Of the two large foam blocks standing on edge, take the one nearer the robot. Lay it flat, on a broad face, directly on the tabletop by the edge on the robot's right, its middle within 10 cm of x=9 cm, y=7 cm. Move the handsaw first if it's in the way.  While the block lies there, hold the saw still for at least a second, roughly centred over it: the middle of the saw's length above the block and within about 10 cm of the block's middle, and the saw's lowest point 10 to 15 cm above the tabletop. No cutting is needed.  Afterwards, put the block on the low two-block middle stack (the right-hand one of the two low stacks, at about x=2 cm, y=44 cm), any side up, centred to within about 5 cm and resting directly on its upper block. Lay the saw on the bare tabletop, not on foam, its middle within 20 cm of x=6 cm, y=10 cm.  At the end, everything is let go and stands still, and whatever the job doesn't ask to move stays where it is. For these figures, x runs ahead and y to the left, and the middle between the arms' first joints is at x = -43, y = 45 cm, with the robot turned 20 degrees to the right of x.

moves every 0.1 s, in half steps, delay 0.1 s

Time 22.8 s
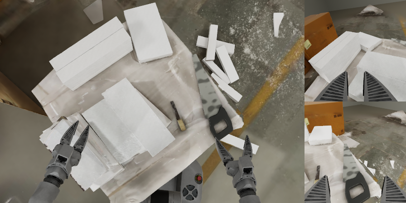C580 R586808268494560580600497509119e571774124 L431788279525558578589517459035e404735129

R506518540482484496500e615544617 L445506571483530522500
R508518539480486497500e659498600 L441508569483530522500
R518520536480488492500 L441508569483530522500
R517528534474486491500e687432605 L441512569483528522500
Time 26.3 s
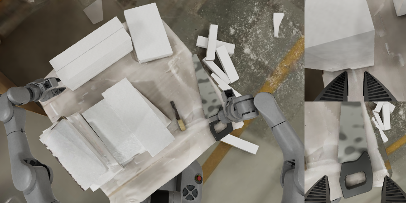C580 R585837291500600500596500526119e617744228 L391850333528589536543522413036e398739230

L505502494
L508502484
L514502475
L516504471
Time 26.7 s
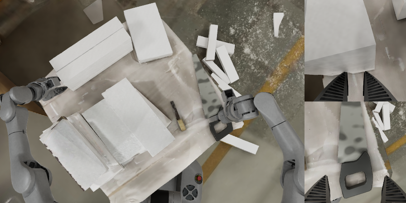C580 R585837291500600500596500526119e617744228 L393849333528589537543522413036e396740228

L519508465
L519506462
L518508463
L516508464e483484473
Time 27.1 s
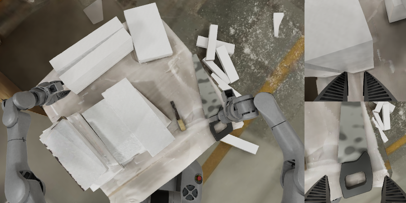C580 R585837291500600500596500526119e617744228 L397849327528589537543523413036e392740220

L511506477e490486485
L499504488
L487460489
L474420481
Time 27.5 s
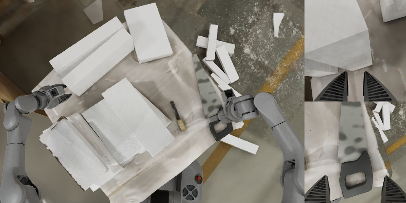C580 R585837291500600500596500526119e617744228 L398848324528589537543522413036e390736216

L474402481
L486404483
L495400489e490458475
L499398491e491464477
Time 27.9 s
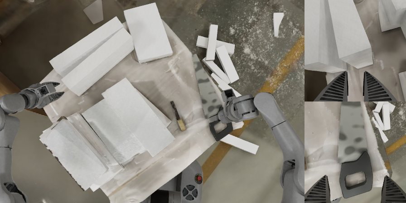C580 R585837291500600500596500526119e617744228 L394827323528588538544523413036e387725211

L513416494494498499500
L523414505493496497500
L542428529495492493500
L554448542497488492500
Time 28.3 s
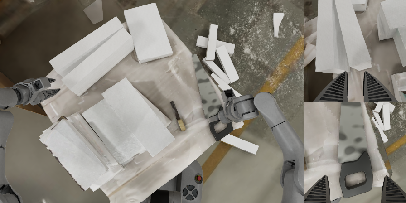C580 R585837291500600500596500526119e617744228 L396810323528590535546519413036e386720210

L558458547497490492500
L562462549496490491500
L567466556496488491500
L565468554496488491500
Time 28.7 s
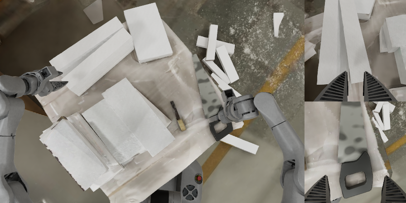C580 R585837291500600500596500526119e617744228 L407805330528590532554513417036e388723219

L567470553496488491500
L566472551496488491500e526484558
L562474547496490491500e525476553
L535466539501492494500
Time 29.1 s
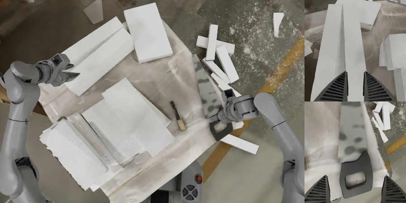C580 R585837291500600500596500526119e617744228 L419803338530591530561506421036e393724230

L531476530499494496500
L531490522498494497500
L532488521497494495500e516478526
L524492517498496497500e513472522
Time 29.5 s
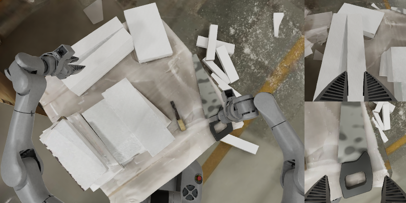C580 R585837291500600500596500526119e617744228 L425801344531590530564503424036e397722236

L516478523500496497500
L513484515
L516492508499498496500
L512496506
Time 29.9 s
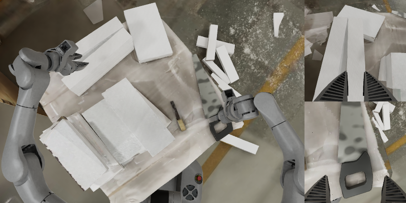C580 R585837291500600500596500526119e617744228 L428799347531590530566502425036e399718240

L512498506499498498500e504474509
L512496506499498498500e504468509
L503478515502496499500
L504486509
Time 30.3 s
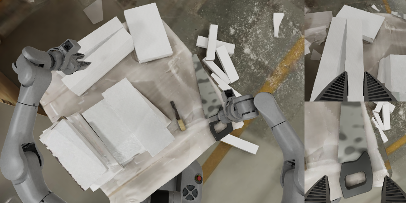C580 R585837291500600500596500526119e617744228 L430799348532590530567501426036e400715241

L507496503
L504500499
L504500499
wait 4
R498524501 L508516504499500498540
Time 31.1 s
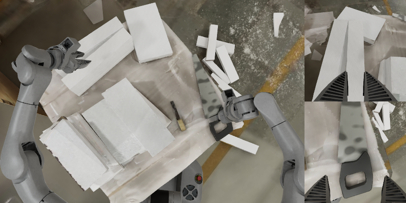C580 R585837291500600500596500526119e617744228 L431798349532590530568501426036e401715242

R500546503 L511534509499500498540
R497558495 L519550513500500500522
R496560491e494512499 L523560515500500500505
R495554489e500500500 L527564518
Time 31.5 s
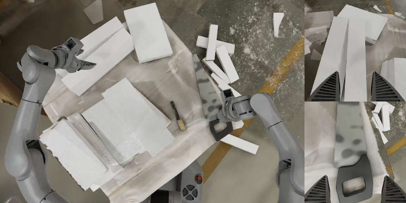C580 R585846292500600500596500526119e615747228 L433805351531590530568500427074e403717244

R497532507 L526558516e523514523
R499518508 L520538511e516504516
R497522500500498500500 L510522515
R498524497e504490502 L513522515
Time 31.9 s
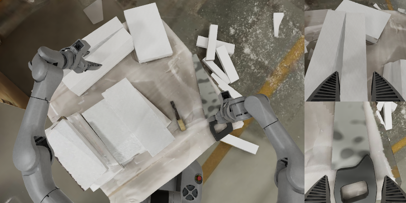C580 R585852292500600501596499527119e614748228 L436815354532590530568500427075e406720247

R497522495e508484504 L514528510
R500500514 L508518504
R500500510 L505516504
R501508502 L505516507
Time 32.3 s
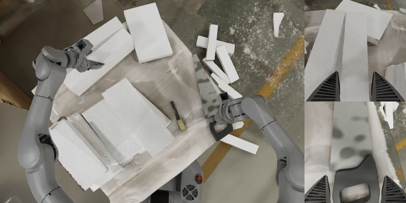C580 R585856292500600500596500527119e615746229 L438819356532590530568500427075e409722249

R500510500e505486504 L505516507
R499510496e506482505 L503514505
R496496512 L501512504
R495498506 L501512504
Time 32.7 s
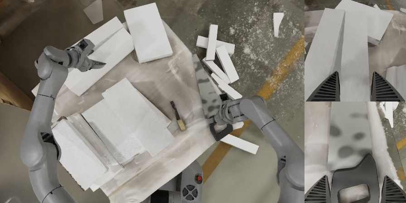C580 R585858291501600500596499527119e615745229 L440821356533590530568499427075e411723251

R497504500 L498512504
R499506498 L498512504
R500506500e503484505 L498510504
R500504497e503484505 L498506501
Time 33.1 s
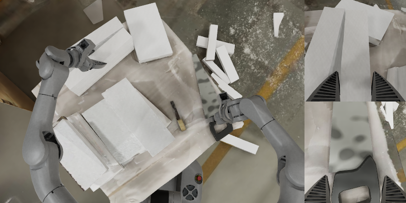C580 R585859291500600500596500528119e615744230 L440823357533590530568499427075e412723251

R496490512 L497502500
R496496505 L496502501
R497498502 L496502501
L496502501
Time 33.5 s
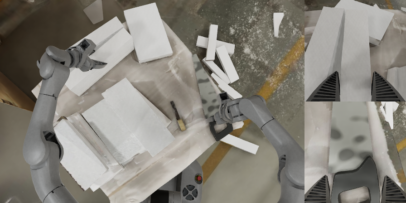C580 R585858292500600501596500527119e615742230 L440823357533590530568499427075e412723252

hold
hold
hold
R500500500500500500460 L500500500500500500460
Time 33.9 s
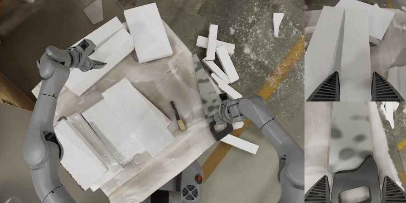C580 R585858292500600500596500527119e615742230 L440824357532590530568500427075e412723252

R500500500500500500460 L500500500500500500460
R500500500500500500460 L500500500500500500460
R500500500500500500460 L500500500500500500460
R500500500500500500460 L500500500500500500460
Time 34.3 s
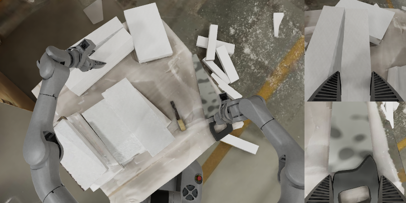C580 R585858292500600500596500527104e616742230 L440824357532590530568500427069e412723251

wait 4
R497476500 L497478492
R496450498 L497458485
R474452491501492502490 L498440487
R451468483503484500490 L501430492
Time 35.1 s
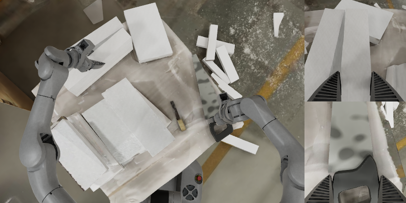C580 R583854290500600500596500528104e617740230 L439819356531590530568501427069e409722250

R451480483501486502490 L503440498
R453488482500486500490e497484510 L502438499
R445492478502482499490e495484513 L502430499
R441488486503484500490 L500430503
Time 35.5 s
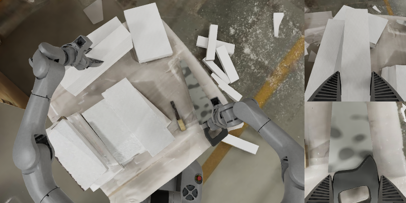C580 R574851284500600499592500538104e617739231 L439807355532590530568500427069e407717248

R457506491503488500490 L501430502
R470522492501492502490 L500430500
R476526490500494500490 L501434502e500454500
R485518493e495496506 L501458502e500460500
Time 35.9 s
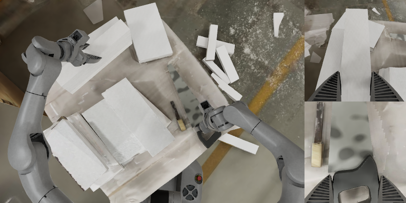C580 R566852282500600500589500545104e615739232 L439795354532590529568500426069e407711248

R494512499e499492506 L500452507
R496502512 L502456503
R500504510 L504464499
R501506504 L502472499
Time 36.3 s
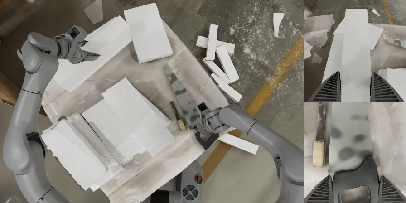C580 R565855281500600500589500546104e614739233 L439787355532590530568500427069e407705248

R500508503 L500476500
R498508501 L500480500e503472500
R500506500 L502486499e504470499
R500504500 L500472507
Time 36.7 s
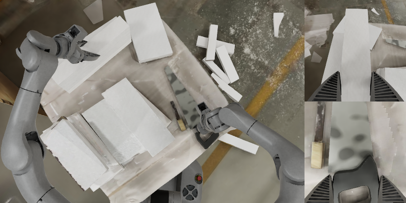C580 R565856282500600500589500546104e614739233 L439785354531590529568500427068e407702249

R501504502e502490503 L501476504
R501504502e501490504 L504484499
R498496514 L503486498
R498498511 L503490498
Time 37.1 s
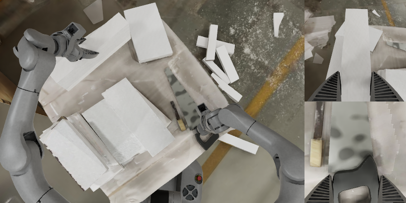C580 R565858280500600499589500546104e614738233 L439781355532590530568501427068e407699248

R500498507 L502496499e503486500
R499498506 Le503488500
R499498506 L502488503
R499498506 L504492502
